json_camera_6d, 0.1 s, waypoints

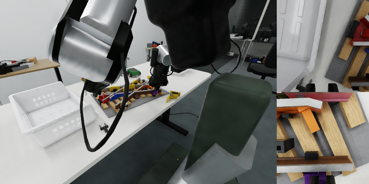R 123 -17 851, -6 72 69, 97 -11 20, 10. L -198 7 627, -22 79 58, 53 -40 75, 18. Camera 447, 0 -88 -48
{"right": {"position": [0.123, -0.017, 0.851], "rotation": [-0.217, -0.681, 0.699, 0.974, -0.110, 0.196], "gripper": 0.010}, "left": {"position": [-0.198, 0.007, 0.627], "rotation": [-0.817, -0.474, 0.328, 0.531, -0.397, 0.748], "gripper": 0.018}}

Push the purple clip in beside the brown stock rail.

{"right": {"position": [0.119, -0.017, 0.850], "rotation": [-0.218, -0.685, 0.695, 0.975, -0.116, 0.192], "gripper": 0.000}, "left": {"position": [-0.199, 0.007, 0.627], "rotation": [-0.817, -0.475, 0.328, 0.531, -0.396, 0.749], "gripper": 0.017}}
